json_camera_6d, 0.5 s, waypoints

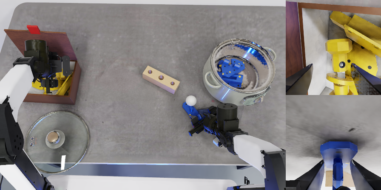R 204 74 918, -39 -23 89, -83 51 -23, 36. L -347 -95 919, -7 -6 100, 0 100 6, 54. Camera 882, 1 -41 -91
{"right": {"position": [0.204, 0.074, 0.918], "rotation": [0.402, 0.830, 0.386, -0.830, 0.508, -0.228], "gripper": 0.036}, "left": {"position": [-0.347, -0.095, 0.919], "rotation": [0.997, -0.007, 0.073, 0.003, 0.998, 0.061], "gripper": 0.054}}

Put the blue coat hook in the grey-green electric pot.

{"right": {"position": [0.166, 0.020, 0.861], "rotation": [0.556, 0.676, 0.483, -0.682, 0.704, -0.199], "gripper": 0.000}, "left": {"position": [-0.310, -0.132, 0.835], "rotation": [0.976, 0.207, 0.075, -0.209, 0.977, 0.033], "gripper": 0.054}}
